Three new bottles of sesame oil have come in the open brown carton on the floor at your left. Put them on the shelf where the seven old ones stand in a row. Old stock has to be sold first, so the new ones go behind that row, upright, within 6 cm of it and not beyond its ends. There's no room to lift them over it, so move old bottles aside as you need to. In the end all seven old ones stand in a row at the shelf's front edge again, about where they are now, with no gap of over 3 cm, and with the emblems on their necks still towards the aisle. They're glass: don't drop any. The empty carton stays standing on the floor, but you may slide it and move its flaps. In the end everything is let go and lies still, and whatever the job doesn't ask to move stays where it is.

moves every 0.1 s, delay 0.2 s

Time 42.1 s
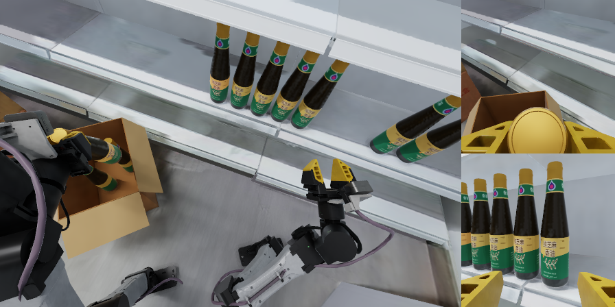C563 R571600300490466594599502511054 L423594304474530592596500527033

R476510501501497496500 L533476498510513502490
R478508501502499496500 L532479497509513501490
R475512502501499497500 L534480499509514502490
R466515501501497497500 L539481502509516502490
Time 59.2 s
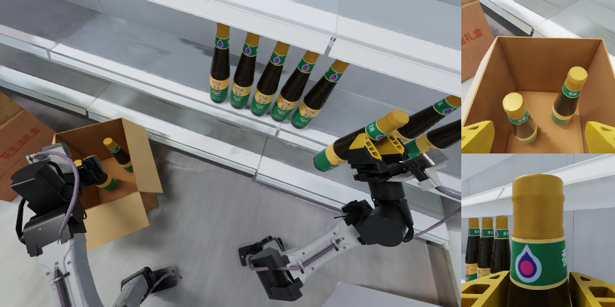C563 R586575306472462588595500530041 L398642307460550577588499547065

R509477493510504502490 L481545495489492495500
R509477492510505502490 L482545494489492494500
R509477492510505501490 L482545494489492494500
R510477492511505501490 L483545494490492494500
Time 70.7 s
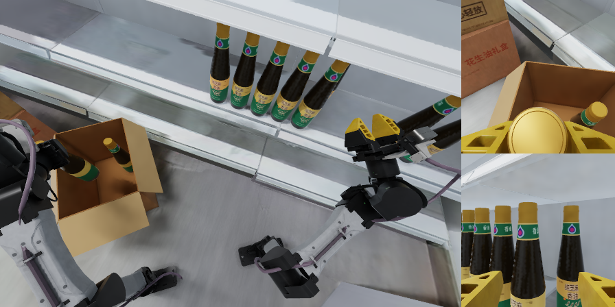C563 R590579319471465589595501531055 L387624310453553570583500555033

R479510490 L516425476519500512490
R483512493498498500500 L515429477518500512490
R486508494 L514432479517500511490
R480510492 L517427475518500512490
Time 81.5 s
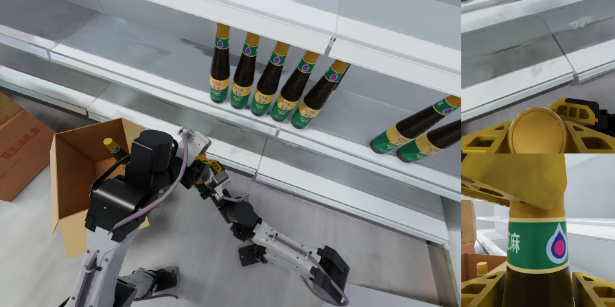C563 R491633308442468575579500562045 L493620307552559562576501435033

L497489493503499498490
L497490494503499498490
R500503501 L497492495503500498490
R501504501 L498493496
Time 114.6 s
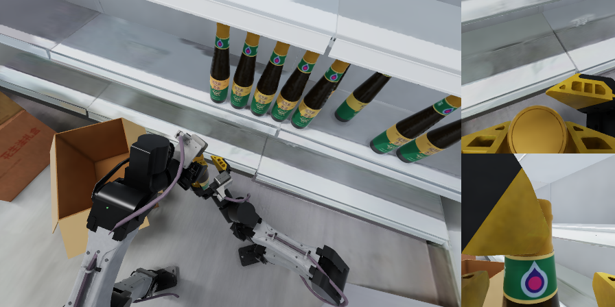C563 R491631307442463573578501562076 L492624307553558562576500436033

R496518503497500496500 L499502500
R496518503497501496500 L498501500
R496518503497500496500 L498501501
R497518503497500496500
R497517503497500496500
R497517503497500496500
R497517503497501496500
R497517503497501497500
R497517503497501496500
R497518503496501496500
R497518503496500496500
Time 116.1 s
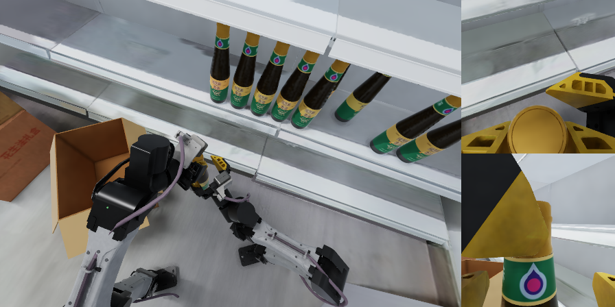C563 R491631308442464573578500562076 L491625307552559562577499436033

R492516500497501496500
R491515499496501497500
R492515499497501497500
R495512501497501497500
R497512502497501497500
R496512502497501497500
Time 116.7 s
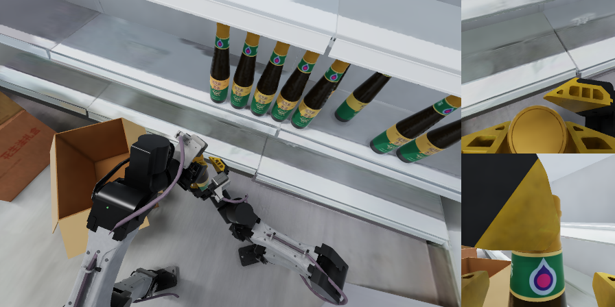C563 R490632307442464573578500562076 L491625307552559562577499436033

R496512501497501498500
R497512502497501498500
R496512502497501497500
R496512501497501497500
R496512501497501498500
R496512502497501498500
R496512502497500497500
R496512501497500497500
R496511501498500498500
R497511501497501498500
R496511502497501497500
R496512501497500497500
R496511501497500497500
R496511501498500498500
R497510501498500498500
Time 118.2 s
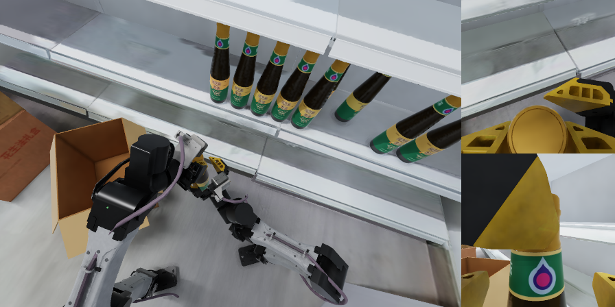C563 R490632307442465573578500562076 L491625307552559562577499436032

R497510501498500498500
R496511501497500498500
R496511501497501498500
R497511502497501498500
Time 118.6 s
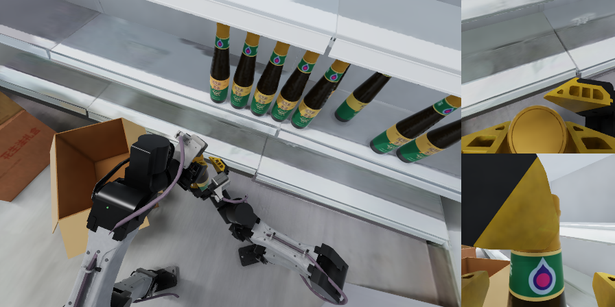C563 R490632307442465573578500562076 L491625307552559562577499436032

R496511501497500497500
R496511501498500497500
R496511501498500498500
R496511500498500498500
R496511501497501498500
R495512501497501497500
R495512500497500497500
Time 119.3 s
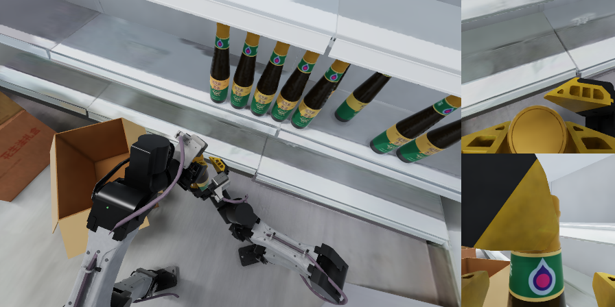C563 R490632307442464573578500562076 L491625307552559562577499436032

R496512501497500497500
R496512501497500497500
R496511501498500497500
R496511501498500498500
R496511501498500498500
R496511501497501497500
R496512501497501497500
R496512501497500497500
R496511501498500497500
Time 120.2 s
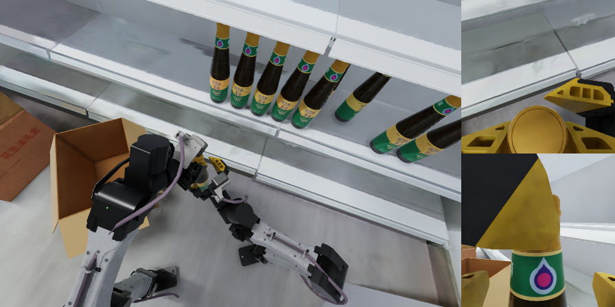C563 R490632307442465573578500562076 L491625307552559562577500436032

R496511501498500497500
R496511501497501497500
R496511501497501498500
R496511501497500498500
R496511501498500498500
R496511501498500498500
R496511501497500497500
R496512502497501497500
R496512502497501497500
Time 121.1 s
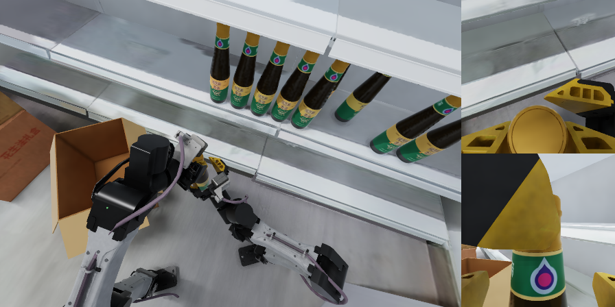C563 R490632307442464573578500562076 L491625307552559562577500436032

R496511501498500498500
R496511501498500498500
R496511501498500498500
R496512501497500497500
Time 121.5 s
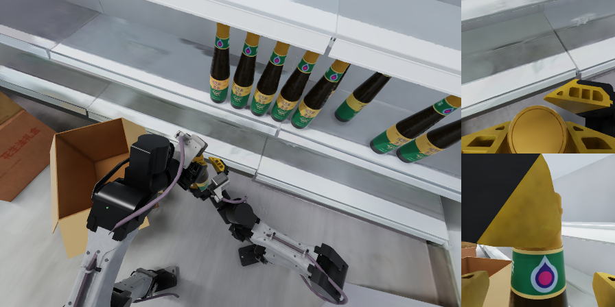C563 R490632307442464573578500562076 L491625307552559562577500436032

R496512502497501497500
R496512502497501497460
R496512501497500497460
R496512501497500497460
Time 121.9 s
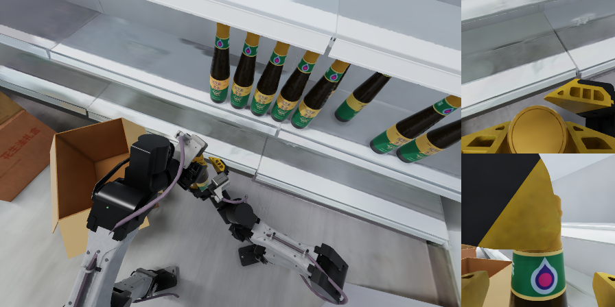C563 R490632307442464573578500562055 L491625307552559562577500436032

R496512502497501497460
R496512501497500497460
R496512502497500497460
R496512501497500497490
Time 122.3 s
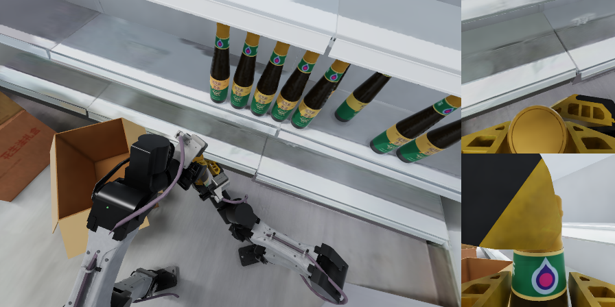C563 R490632307442464573578500562041 L491625307552559562577500436032

R496512501497501497490
R496512502497501497490
R496512501497500497490
R496512502497500497490
R496512501497500497490
R496512501497501497490
R496512502497501497490
R496512502497500497490
R496512501497500497490
R496512501497500497490
R496512502497501497490
R496512502497501497490
R496512502497500497490
R496512501497500497490
R496512501497500497490
R496512502497501497490
R496512502497501497490
R496512501497500497490
R496512502497500497490
R496512502497500497490
R496512501497501497490
R496512501497501497490
R496512502497501497490
R496511502497500497490
R496512502497501497536
R496512501497500497536
R496511501497500497530
R496511501497500498500
R497510501498501498500
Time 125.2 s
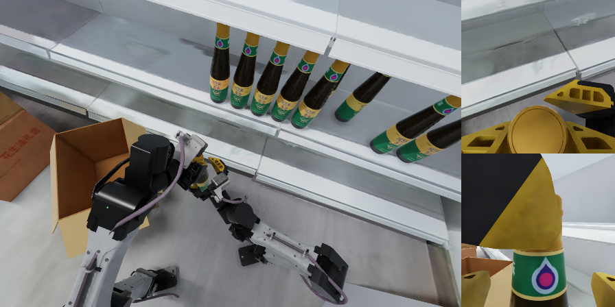C563 R490632307442465573578500562075 L491625307552559562577500436032

R497510501498501498500
R497510501498500498500
R497511501498500498500
R497511501498500498500
R496511501497501498500
R496512502497501498500
R497511502497501498500
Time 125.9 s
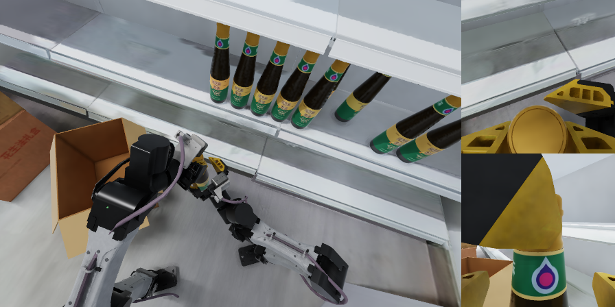C563 R490632307442465573578500562076 L491625307552559562577500436032

R496511501497500497500
R496511501497500498500
R496511501498500498500
R497510501498500498500
R497511501498500498500
R496512502497501498500
R496512501497501498500
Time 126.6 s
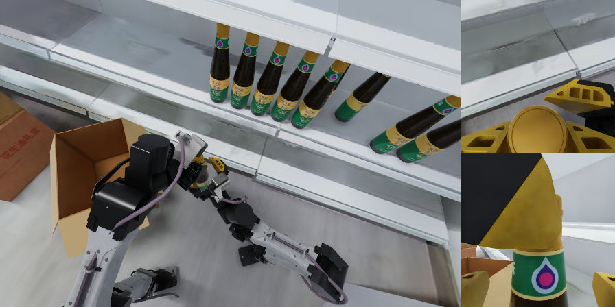C563 R490632307442465573578500562076 L491625307552559562577500436032

R496512502497501497500
R496511501497500497500
R496511501498500498500
R497511501498500498500
R497511501498500498500
R496512501497500497500
R496512501497501497500
R497512502497501497500
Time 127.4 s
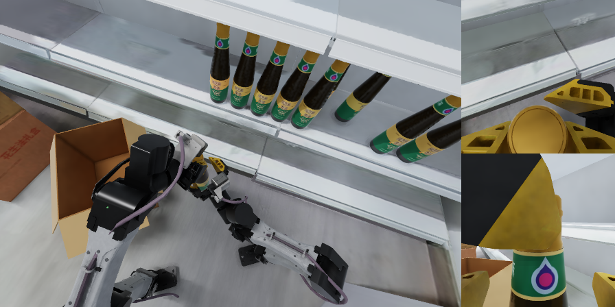C563 R490632307442464573578500562076 L491625307552559562577500436032

R496511501497500497500
R496511501497500497500
R497511501498500498500
R497510501
R497510501498500498500
R496511501497500498500
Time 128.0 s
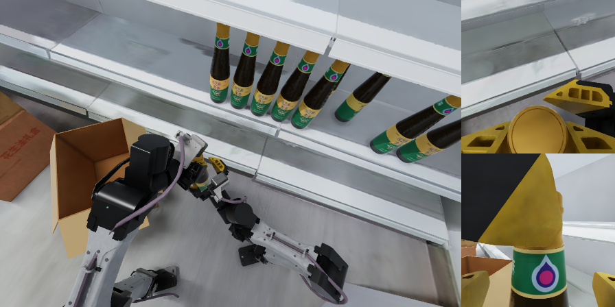C563 R490632307442465573578500562076 L491625307552559562577500436032

R497511501497501498500
R497511501497501498500
R496511501497500498500
R496510501498500498500
R496511501498500498500
R496511501497500498500
R496511501497500497500
R496511501497500497500
R496511501497500498500
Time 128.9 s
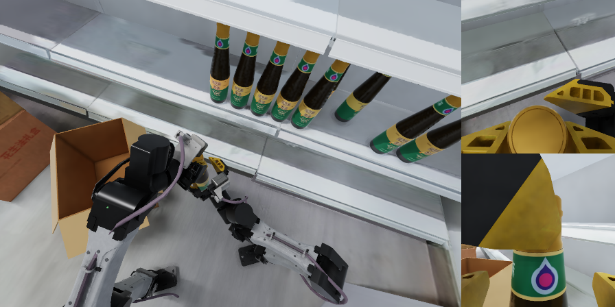C563 R490632307442464573578500562076 L491625307552559562577500436032

R497510501498500498500
R497510501498500498500
R496510501498500498500
R496510501498501498500
R497510501497501498500
R497511501497501498500
R496510501497500498500
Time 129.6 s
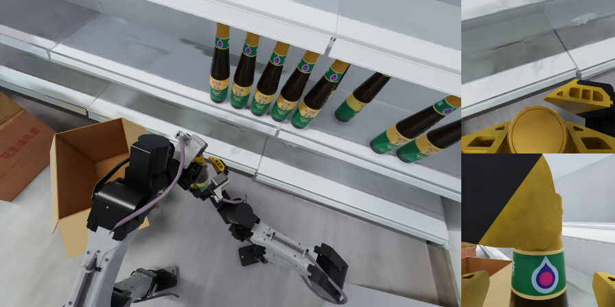C563 R490632307442465573578500562076 L491625307552559562577500436032

R496510501497500498500
R496511501497500498500
R496510501498500498500
R496510501498500498500
R496511501497500498500
R496511501497500498500
R496511501497500498500
R496511501497500498500
R496510501498500498500
R496511501498500498500
R496511501497500498500
R496511501497500497500
R496511501497500497500
R496511501497500498500
R497510501498500498500
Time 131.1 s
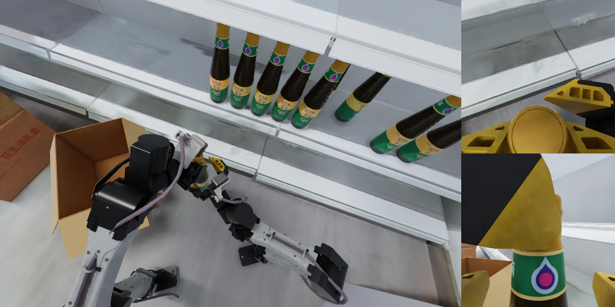C563 R490632307442465573578500562076 L491625307552559562577500436032

R496510501498500498500
R497510501498500498500
R497510501497501498500
R497510501497501498500
R497510501498500498500
R497510501498500498500
R497510501498500498500
R497510501497500498500
R497510501497500498500
R497510501498500498500
R497510501498501498500
R497510501497500498500
R497510501497501498500
R497510501498500498500
R497510501498500498500
R497510501498500498500
R497510501497500498500
R497510501497500498500
R497510501498500498500
R497510501498500498500
R497510501497500498500
R497510501497500498500
R497510501498500498500
R497510501498500498500
R496510501497500498500
R496510501497500498500
R497510501498500498500
R497510501498500498500
R497510501497500498500
R497510501497500498500
R497510501498500498500
R497510501498501498500
R497510501497500498500
R497510501497500498500
R497510501498500498500
R497510501498500498500
R497510501497500498500
R497510501497500498500
R497510501498500498500
R497510501498500498500
R497510501497500498500
R496510501497500498500
R497510501498500498500
R497510501498500498500
R497510501497500498500
R496510501497500498500
R497510501498500498500
R497510501498500498500
R497510501497500498500
R496510501497500498500
R497510501498500498500
R497510501498500498500
R497510501497500498500
R496510501497500498500
R497510501498500498500
R497510501498500498460
R497510501497500498460
R496510501497500498460
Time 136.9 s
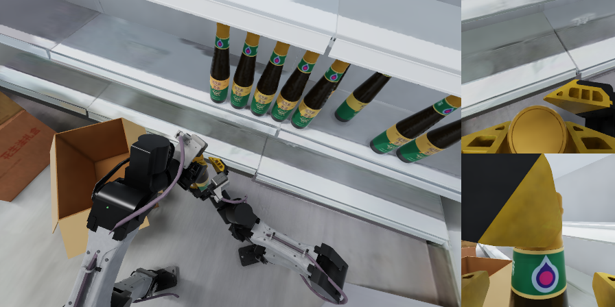C563 R490632307442465573578500562055 L491625307552559562577500436032

R497510501498500498460
R497510501498500498460
R497510501497500498460
R496510501497500498490
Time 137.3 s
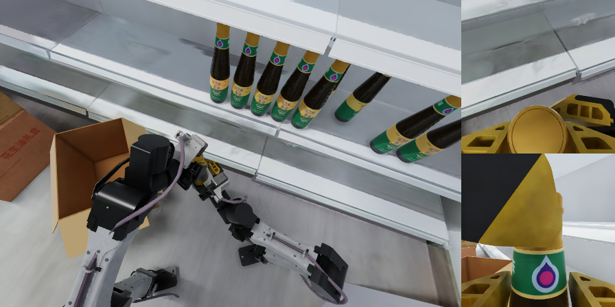C563 R490632307442465573578500562041 L491625307552559562577499436032

R497510501498500498490
R497510501498500498490
R497510501497500498490
R496510501497500498490
R497510501498500498490
R497510501498501498490
R497510501497500498490
R497510501497500498490
R497510501498500498490
R497510501498500498490
R497510501497501498490
R497510501497500498490
R497510502498500498490
R497510501498500498490
R496510501497500498490
R496510501497500498490
R497510501498500498490
R497510501498501498490
R497510501497500498490
R497510502497501498490
R497510501498500498490
R497510501498500498490
R497510501498500498490
R497510501497500498490
R498502500499500500490 L500500500500500500534
R500494499500500502490 L500500500500500500534
R500494499 L500501499500500500527
R502487497502500504490 L499509499497500502500
R503486496502500505490 L490517490496499502500
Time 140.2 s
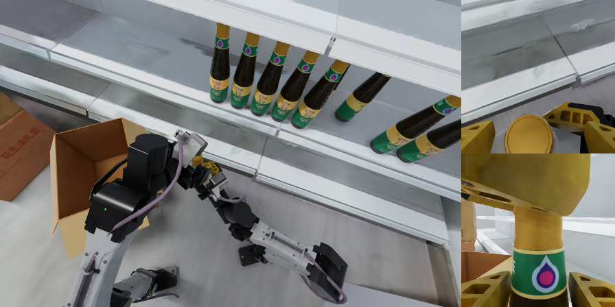C563 R489635308441468574579499562041 L492622307554555564576501435065

R503486496502500505490 L481523480496499502500
R503486496502500505490 L475526474496499502500
R514476495503502505490 L475525474496500503500
R526467495503505504490 L477528477495501503500
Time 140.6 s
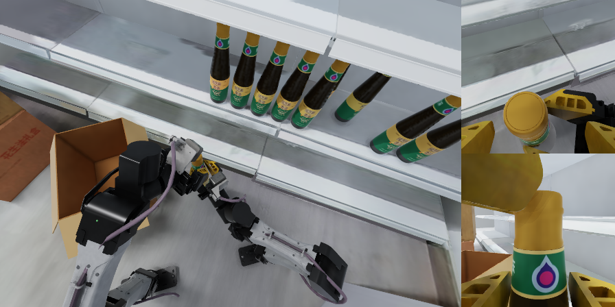C563 R489635308442468575579499561041 L487622301554554565577500436065

R538455493505508506490 L478532478494501504500
R537448493507508509490 L483531484493501504500
R540443495508509510490 L484528482493502503500
R541444496507510508490 L481528480493502503500
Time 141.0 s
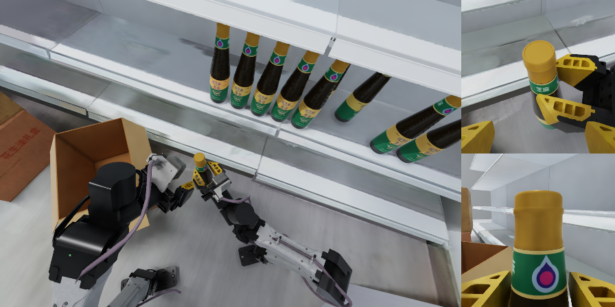C563 R495633307444472578582497558041 L480624292553553566578501437065

R546439495508511508490 L478528476493502503500
R540439493509509510490 L484524482494502503500
R541437492510509510490 L493521492495503502500
R542441492509509508490 L499522500494503502500
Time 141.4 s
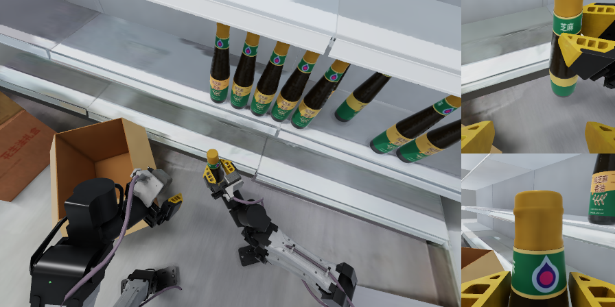C563 R504626308451472583587495550041 L473626284552553567578502438065

R546441492508510508490 L499524504492502502500
R540444490508508509490 L498523504492501502500
R540442488509508509490 L498523505492500502500
R542444488509509507490 L498523505492500502500
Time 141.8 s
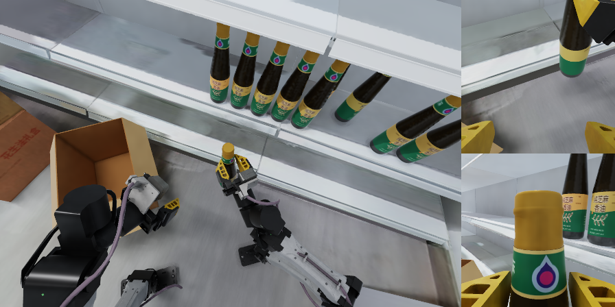C563 R514618308459470586591495541041 L473626283554552566576503436065

R547443489509510506490 L498523505492500502500
R540447487509508507490 L498523505492500502500
R539446485510506507490 L498523505492500502500
R539448484509506506490 L498523505491499502500
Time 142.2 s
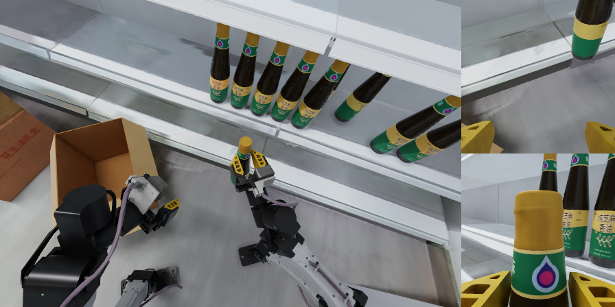C563 R525610309469469590595494530041 L473626283554552566576503435065

R544447485509507506490 L498523505491499502500
R535450482510504507490 L498519505493499501500
R534449480511503507490 L498517504494499501500
R534451480511503506490 L498516504494499501500
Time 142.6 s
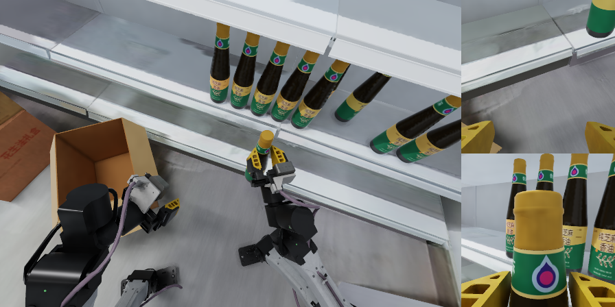C563 R537602309480468593598494518041 L473627283554554565576502435065

R538450481511505505490 L498514503495499501500
R527454479511502504490 L498514503495499501500
R525454478511500504490 L498514503495499501500
R526455479510501503490 L498513503495499501500
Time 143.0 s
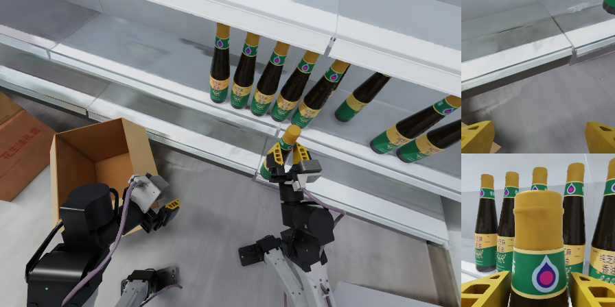C563 R550595309492465593600495507041 L473628283554554564576501435065

R532453479510503503490 L498513503495499501500
R518458480510499502490 L498511503496499501500
R516462482509498501490 L498511503496499501500
R517463484508499500490 L498510503496499501500
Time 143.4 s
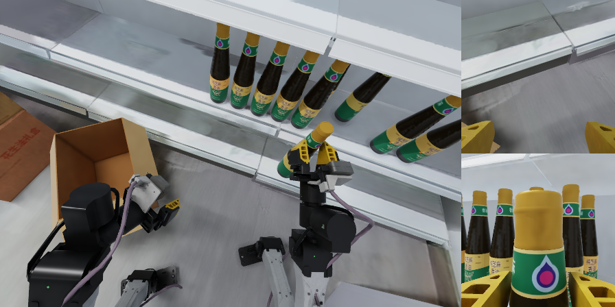C563 R563587306503461592600497495041 L473629283554555564576501435065

R525459484509503500490 L498510503496499501500
R514462483509500499490 L498509503496499501500
R512462484509499499490 L498509503496499501500
R512463485508500499490 L498509503496499501500
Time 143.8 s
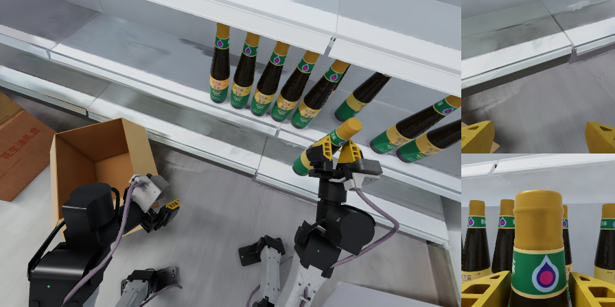C563 R574582306510459591599498488041 L473629283554555564576500435065

R514463486509501498490 L498509503496499501500
R511467487508501498490 L498509503496499501500
R502473487507500499490 L498507503
R499474489507500499490 L498505502
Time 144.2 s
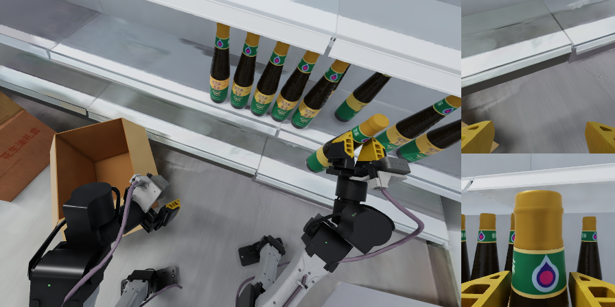C563 R583577306513457589599499485041 L473630284554556563576499435065

R500474490507500498490 L498504501
R501471488509501497490 L498503501
R502472488508502497490 L498504501
R500474489508501497490 L498503501
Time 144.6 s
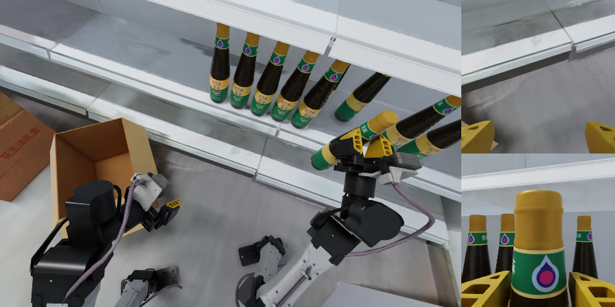C563 R586576307512457589599500486041 L473630284554557562576499435065

R500474489508502497490 L498504501
R500474489508502497490 L499503501
R500473489508502498490 L499503501
R498474487508502498490 L499503501
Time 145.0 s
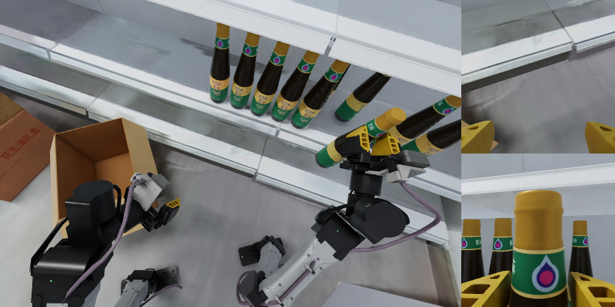C563 R589575309512456589599500487041 L472631284553557562577499436065

R495475486507502497490 L499503501
R493476485507502497490 L499503501
R492475486507502497490 L499503501
R493476486508503497490 L499503501
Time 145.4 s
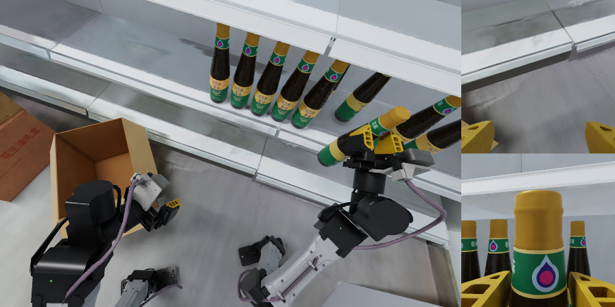C563 R590575309512456589599500487041 L472631284553557562577499436065

R493476486508503497490 L499502500
R494476486508503497490
R494477486507503498490
R494477486507503498490
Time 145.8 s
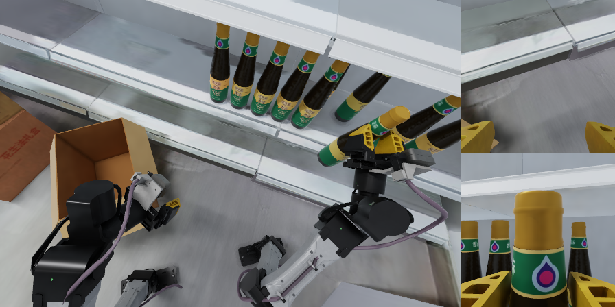C563 R590574309511456589599500488041 L472631284553558562577499436065

R494477486507503498490
R494477486507503498490
R499472497509503498490
R505466507510504498490
R509474521507503499490
R511486530503503500490
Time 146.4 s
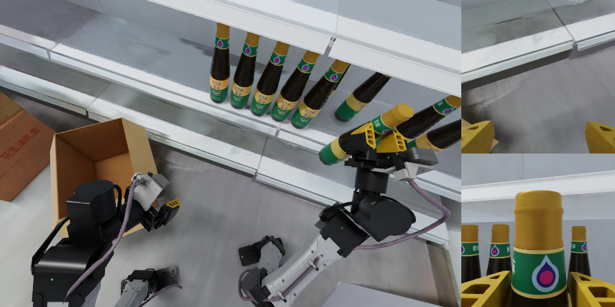C563 R590570310510453588599499489041 L472631284553558562577499436065

R508490521503503499490
R507487520503504498490
R506482521503504497490
R503479518504503497490
